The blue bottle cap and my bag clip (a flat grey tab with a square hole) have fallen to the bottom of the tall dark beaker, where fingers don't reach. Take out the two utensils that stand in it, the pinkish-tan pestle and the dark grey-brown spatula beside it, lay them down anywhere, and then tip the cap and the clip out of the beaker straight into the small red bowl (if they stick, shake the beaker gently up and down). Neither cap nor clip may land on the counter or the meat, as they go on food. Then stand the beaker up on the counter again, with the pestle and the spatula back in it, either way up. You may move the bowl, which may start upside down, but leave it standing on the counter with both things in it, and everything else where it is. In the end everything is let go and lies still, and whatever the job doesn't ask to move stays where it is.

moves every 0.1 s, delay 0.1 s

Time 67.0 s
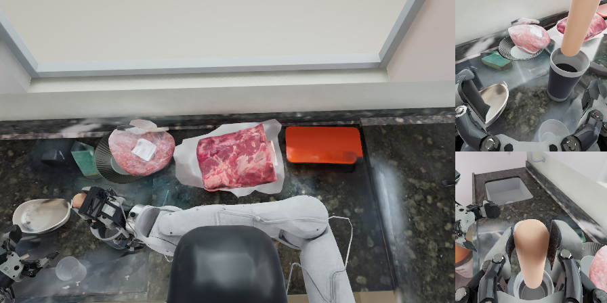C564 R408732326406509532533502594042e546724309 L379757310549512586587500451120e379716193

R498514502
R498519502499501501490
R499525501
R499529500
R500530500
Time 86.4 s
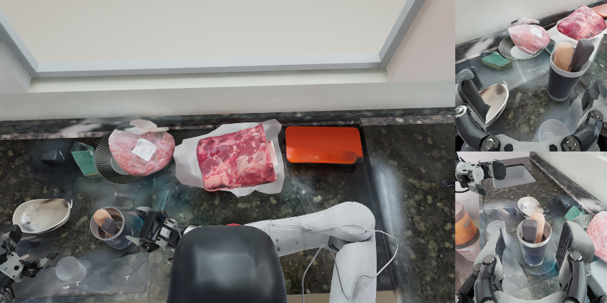C564 R438748316405511529530503595066e576730306 L379757310549512586587500451120e379716193

hold
hold
hold
hold
hold
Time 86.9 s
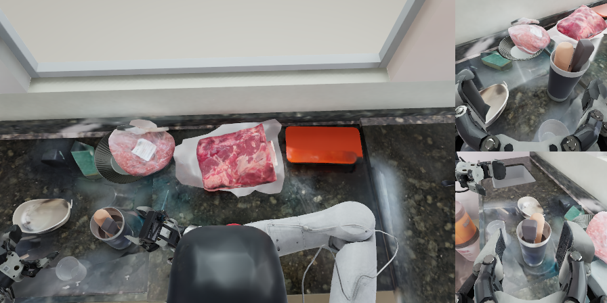C564 R439748316405511529530503595066e576730307 L379757310549512586587500451120e379716193

hold
hold
hold
hold
hold
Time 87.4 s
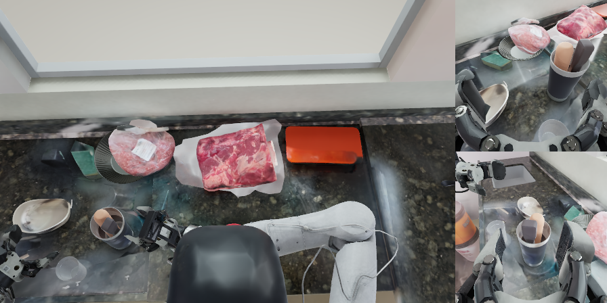C564 R439748316405511529530503595066e576730307 L379757310549512586587500451120e379716193

hold
hold
hold
hold
hold
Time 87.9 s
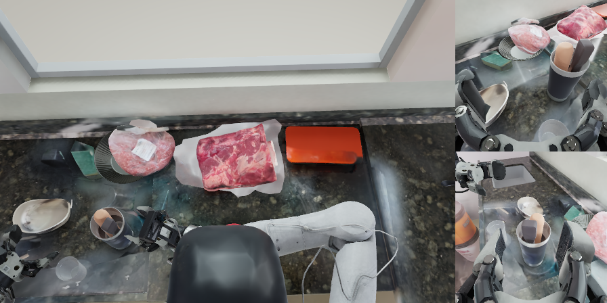C564 R439748316405511529530503595066e576730307 L379757310549512586587500451120e379716193

done
